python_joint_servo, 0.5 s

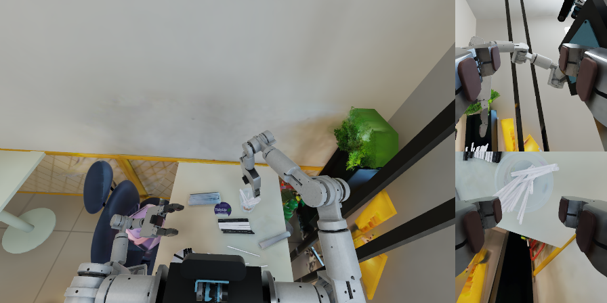R joints 26 100 120 42 -36 74 -86, 578 -180 240, 14 -16 -98, 90 43 6, 98. L joints -91 -87 76 -83 -136 113 87, 305 199 397, -15 -73 66, -99 5 -17, 102. Camera -53 -19 1335, 64 0 -77, 4 -100 3
right.servo_j([0.450, 1.743, 2.090, 0.738, -0.625, 1.293, -1.495])
right.gripper.move(0.098)
left.servo_j([-1.592, -1.518, 1.325, -1.449, -2.370, 1.970, 1.522])
left.gripper.move(0.102)

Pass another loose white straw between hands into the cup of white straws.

right.servo_j([0.485, 1.738, 2.103, 0.743, -0.620, 1.321, -1.498])
right.gripper.move(0.101)
left.gripper.move(0.101)
